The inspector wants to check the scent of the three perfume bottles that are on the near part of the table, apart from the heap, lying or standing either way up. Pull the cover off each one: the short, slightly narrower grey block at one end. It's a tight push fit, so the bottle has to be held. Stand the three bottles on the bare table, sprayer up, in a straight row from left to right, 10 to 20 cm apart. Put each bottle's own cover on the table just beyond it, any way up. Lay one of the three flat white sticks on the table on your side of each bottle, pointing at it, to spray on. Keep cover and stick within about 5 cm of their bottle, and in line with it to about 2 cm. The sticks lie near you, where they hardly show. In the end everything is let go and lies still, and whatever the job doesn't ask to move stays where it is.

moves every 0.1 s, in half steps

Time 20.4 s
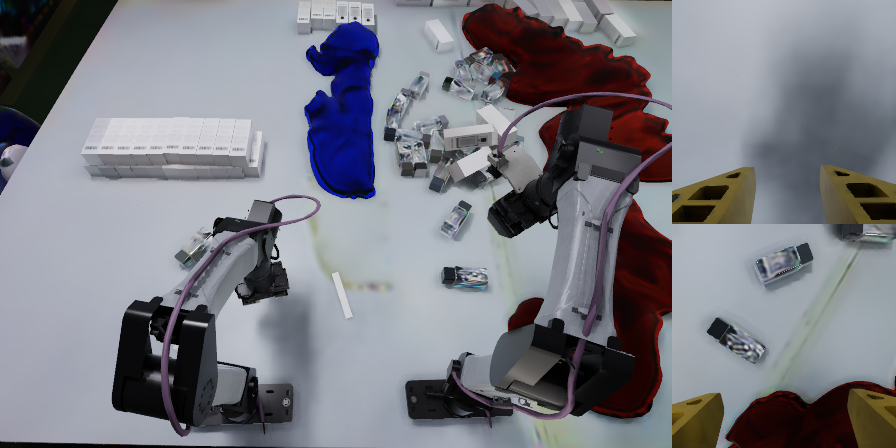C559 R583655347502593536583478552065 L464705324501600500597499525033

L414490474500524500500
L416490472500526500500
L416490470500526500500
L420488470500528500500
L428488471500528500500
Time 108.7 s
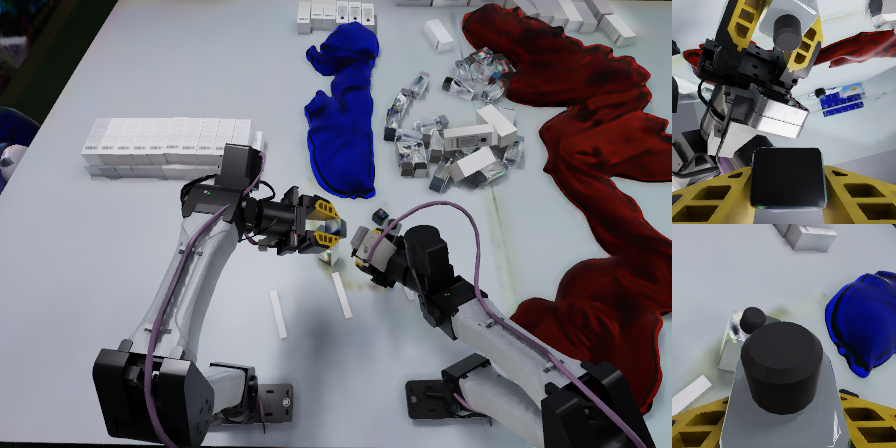C559 R517686347442548566549455575035 L504653335588546512498477597031

hold
hold
hold
hold
hold
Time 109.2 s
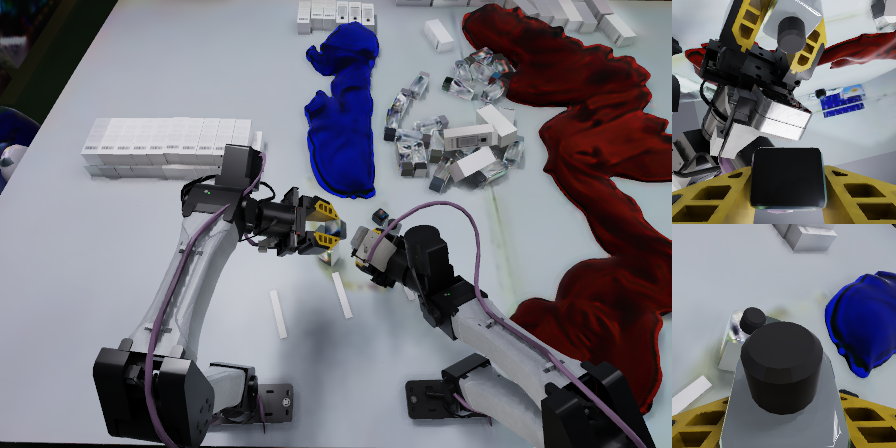C559 R517686347442548566549455575035 L504653335588546512498478598031

hold
L487512509504498506490
L475530516503498510490
L460552523503498518490
L452570527502500526490
L456566521504502526490
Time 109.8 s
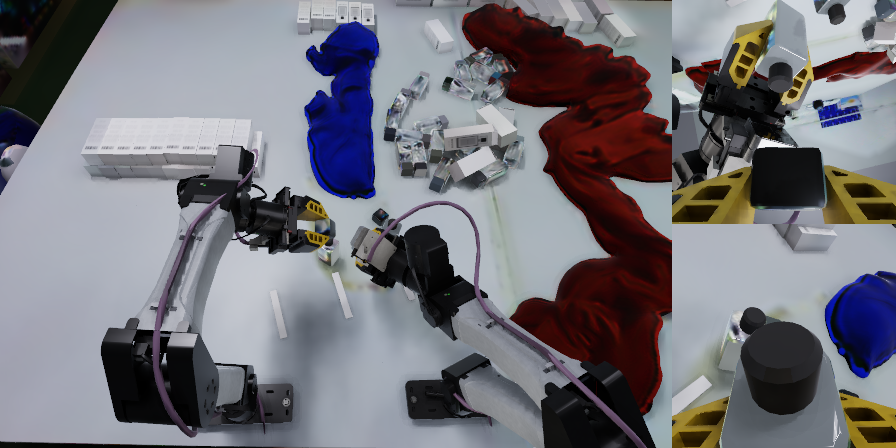C559 R517686347442548566549455575035 L499660339585551513498479598031

L455566519504504528490
L451568519504506530490
L446574522502506532490
L442580522500510532490
L442580520500512532490
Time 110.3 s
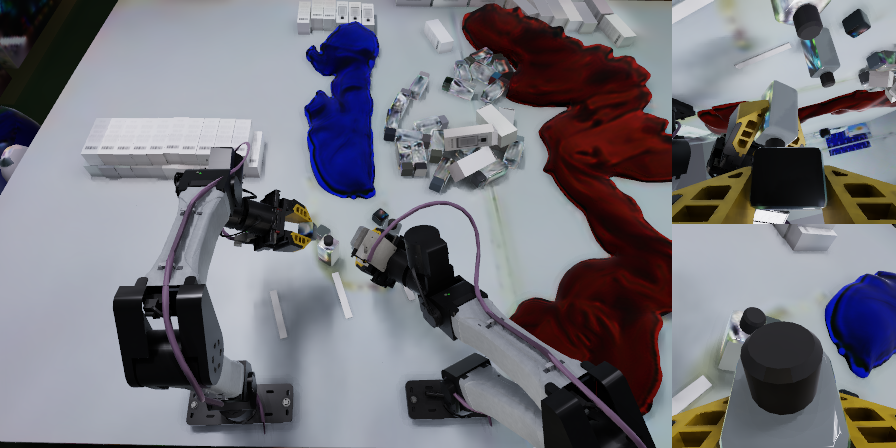C559 R517686347442548566549455575035 L490673345577563511502479598031

L442578520500514532490
L443578518498516532490
L441578518494518532490
L441578516492520530490
L441578512490522527490
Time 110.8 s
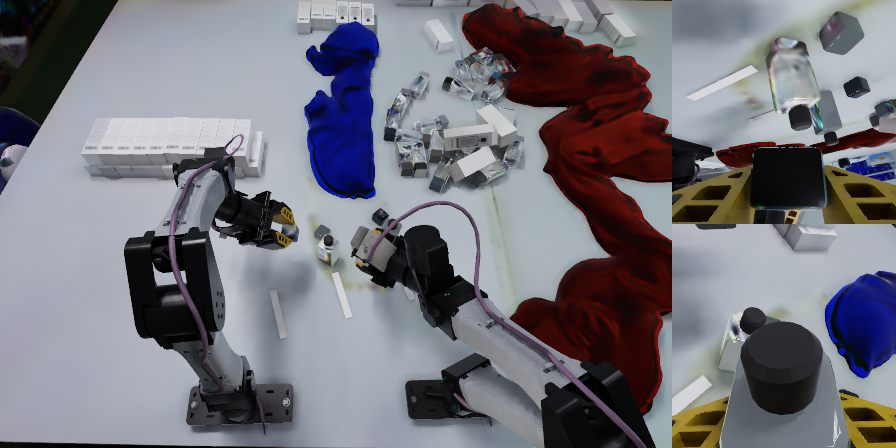C559 R517686347442548566549455575035 L479687352568573504512483598031

L441580510490524525490
L441576508488524525490
L441576506486526523490
L442576504485528521490
L442574502483528519490
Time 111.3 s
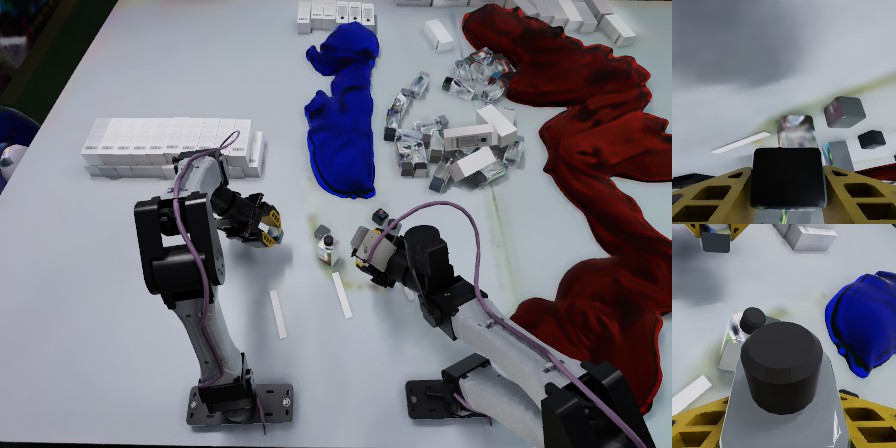C559 R517686347442548566549455575035 L469701358560580493526489596031

L446580496481528517490
L450580493481528515490
L465558484483522511490
L475544478485516509490
L484534475487512507490
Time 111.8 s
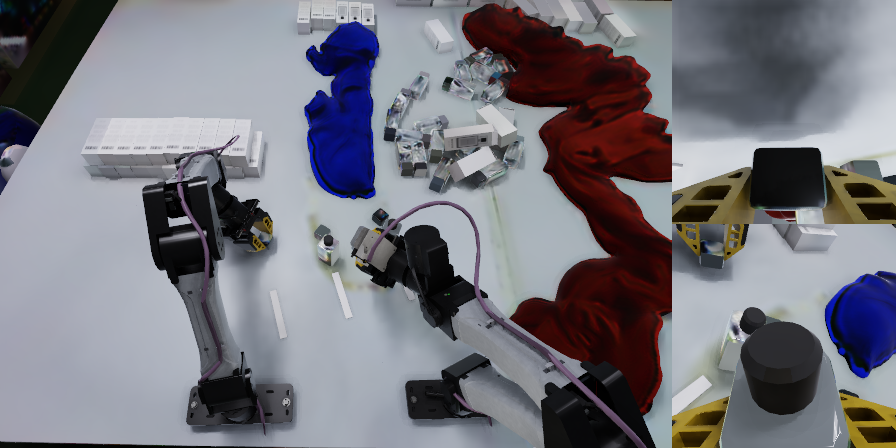C559 R517686347442548566549455575035 L462713361555582483536495593031

L488528477488510505490
L490528477488508505490
L492520477490506505490
L493514479492506505490
R480496501500502506490 L493512479492504505490
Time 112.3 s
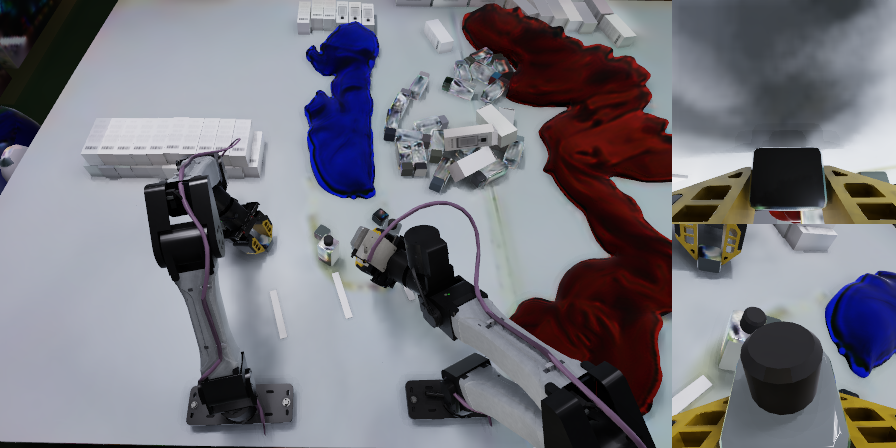C559 R517686346442548566548455575035 L462715361554582481538496593031

R460492499497506510490 L493510479492504505490
R436488504495512518490 L493512479492504505490
R427482515494520524490 L493512479492504505490
R440472526498524524490 L495512482492504503490
R437460536502528530490 L497512482492502503490
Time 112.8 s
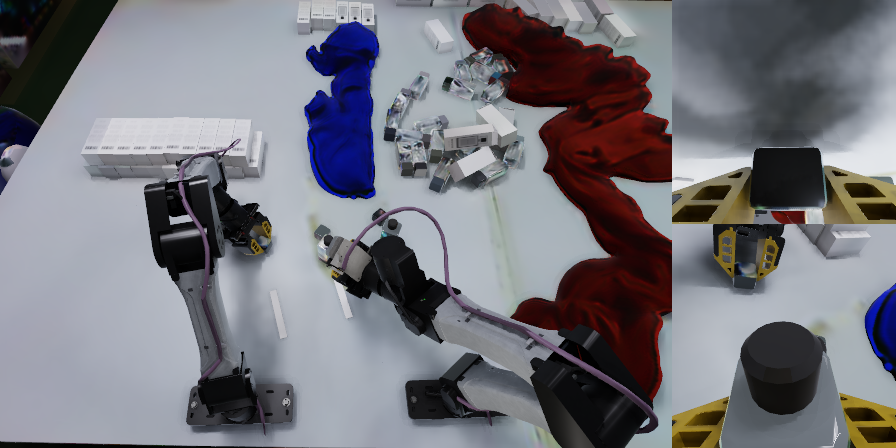C559 R504690342439550562550464579035 L461716360553583480539498592031

R429454541504530534490 L499510486492502501490
R419460539504528536490 L501508486494502500490
R417470536501528538490 L501506488494500500519
R419476537503530538490 L503504490494500500519
R421478537503530538490 L503504490494500500518
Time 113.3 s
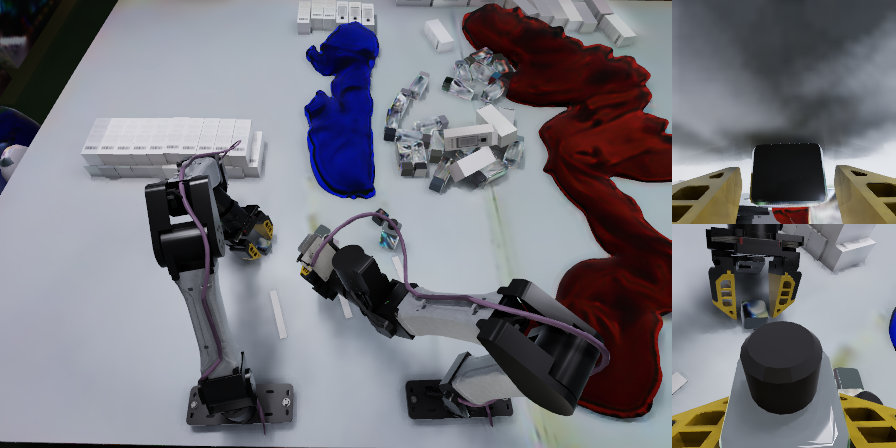C559 R488693343440546565561473575035 L460717359552583479540499592048

R423486537503530540490 L503502490
R423492537503530540490 L503502490
R427496535503528538490 L503500492
R428502531503526538490 L494486500
R430506531503526538490 L486472503
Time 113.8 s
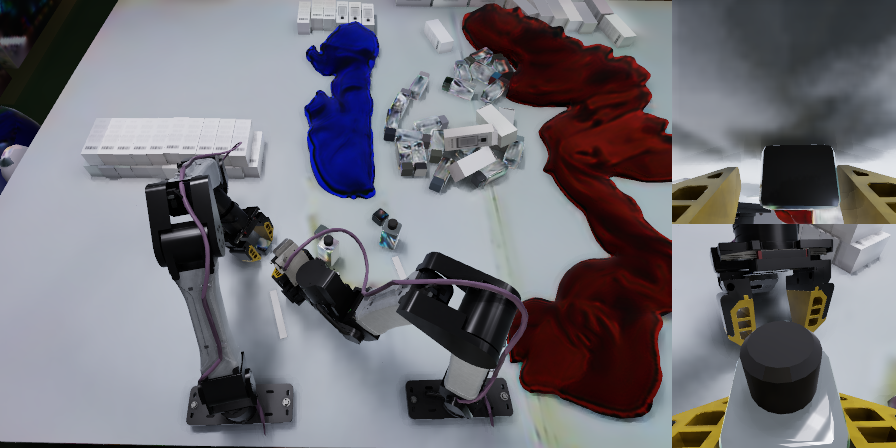C559 R474701344441540570571484569035 L460717358552582476540501592049

R434508530503526538490 L481462509
R446514528504524534490 L469440514506502502500
R456514525504522530490 L463426513508504505500
R466510526504520526490 L463422509508506505500
R476506522504516522490 L462414495515512511533
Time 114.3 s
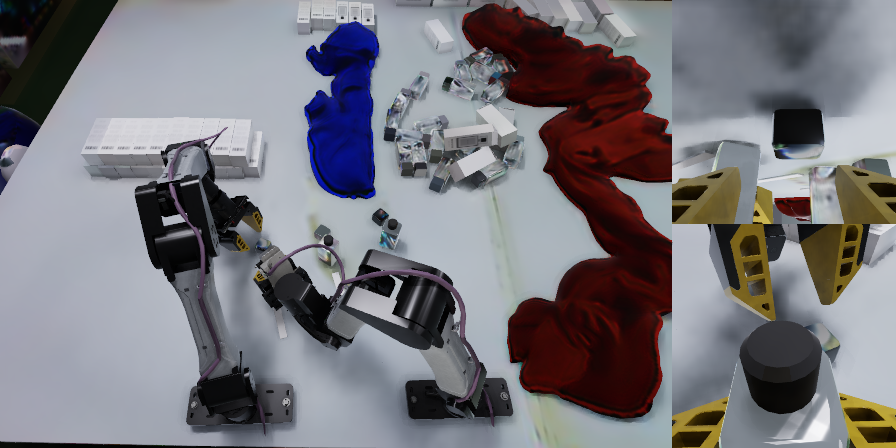C559 R464709346442534574577493564035 L454709360551583477540501592057

R483504521505514520490 L463406483523518516533
R491504517505512514490 L467410480525518518518
R495506516503510510490 L469408480529520520513
R499508512502510506490 L471420480525518520512
R501510512502508504490 L473434482521516517507
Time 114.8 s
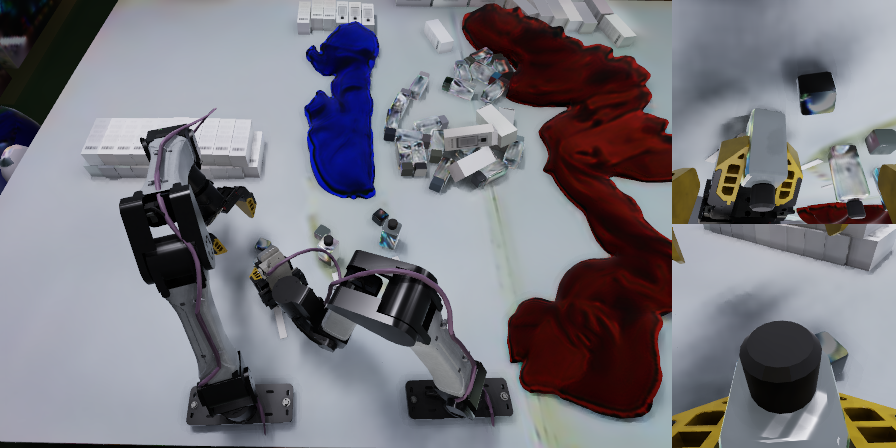C559 R462710347442529576579497562035 L449695357540590482549495587093

R501512512502508504490 L475444486519514515500
R501512512500508502490 L477450488517512513500
R501512510500508502490 L480454493517510513500
R501512510500508500490 L484456495517508511500
R503512510500508500490 L486458497517508511500
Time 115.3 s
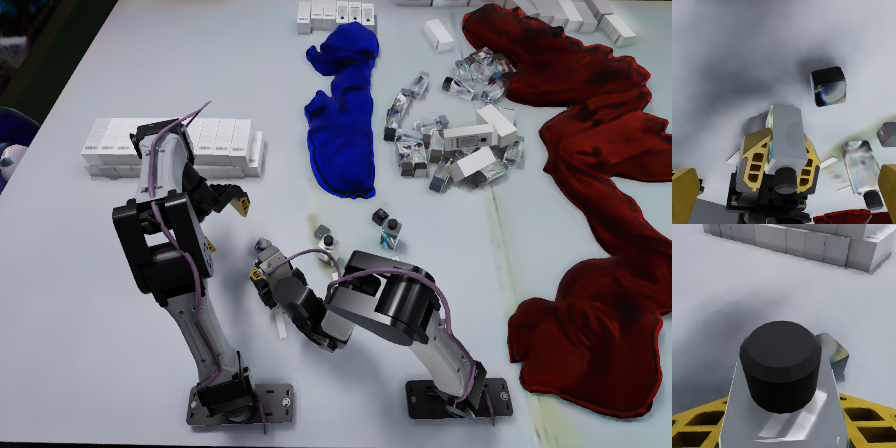C559 R462710347442528576579498561035 L446690354534593484554494584093

R503512510500508500490 L486458497517508511500
R503512508500506500490 L486460497515506509500
R506512504 L488462499515506509500
R506512502 L492468501514504507500
R506512500 L494470504514502505500
